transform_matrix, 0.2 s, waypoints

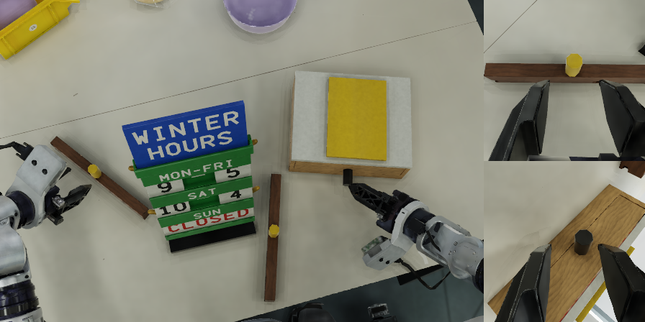R 268 -237 37, 72 41 -56, 23 63 75, 37. L 385 197 75, 43 -59 -69, -80 -60 1, 39. Camera 77 9 939, 30 -8 -95, -24 -97 0
right matrix: -0.659 0.229 0.716 0.268 0.663 0.626 0.410 -0.237 -0.355 0.745 -0.565 0.037; gripper: 0.037
left matrix: 0.419 -0.801 0.427 0.385 -0.548 -0.598 -0.585 0.197 0.724 0.011 -0.689 0.075; gripper: 0.039

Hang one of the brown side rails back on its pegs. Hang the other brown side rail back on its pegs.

right matrix: -0.663 0.209 0.719 0.263 0.661 0.614 0.431 -0.237 -0.351 0.761 -0.545 0.044; gripper: 0.038
left matrix: 0.419 -0.802 0.427 0.385 -0.547 -0.598 -0.586 0.197 0.725 0.012 -0.689 0.075
